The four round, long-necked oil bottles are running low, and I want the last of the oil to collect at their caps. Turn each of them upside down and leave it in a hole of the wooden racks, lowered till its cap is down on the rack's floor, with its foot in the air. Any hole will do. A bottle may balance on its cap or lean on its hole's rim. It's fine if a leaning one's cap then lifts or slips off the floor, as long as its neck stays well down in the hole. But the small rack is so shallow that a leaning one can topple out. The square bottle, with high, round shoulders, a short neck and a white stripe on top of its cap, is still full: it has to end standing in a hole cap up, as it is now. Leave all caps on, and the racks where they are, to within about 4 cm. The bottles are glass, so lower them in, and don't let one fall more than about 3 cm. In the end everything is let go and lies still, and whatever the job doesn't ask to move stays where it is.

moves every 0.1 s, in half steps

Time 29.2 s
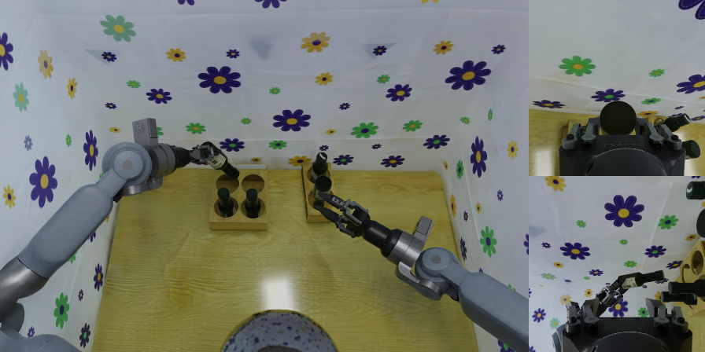C560 R527724361418500557500600501065e640686254 L463734401543572555589456488047e375693289

L491534528502504540490e527468551
L503542522504502540490
L524554507504504536490
L532562498502504536490
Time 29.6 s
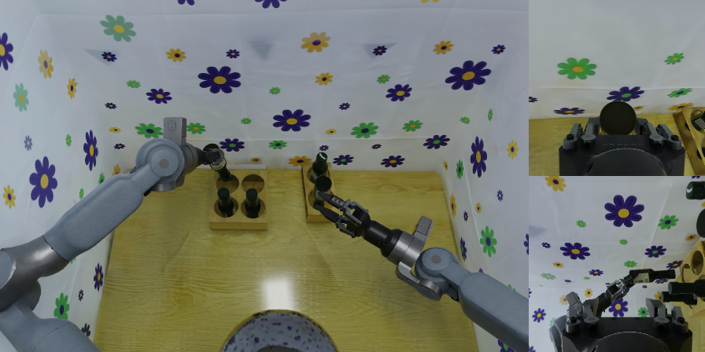C560 R527724361418500557500600501065e640686254 L464744404522580556597483485047e381690299

L528542497501504524490e528476539
L522538497501502516490e521472529
L508538504503500516490
L516546497501502516490
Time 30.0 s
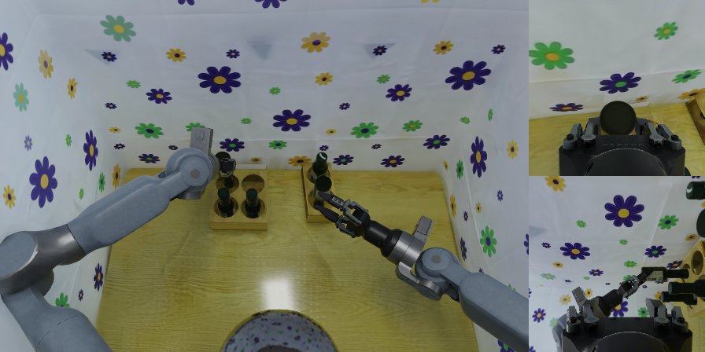C560 R527724361418500557500600501065e640686254 L469753404513582556599496483047e387687306

L506530498500500510490
L500522502e504478508
L496524504e502474506
L496522502
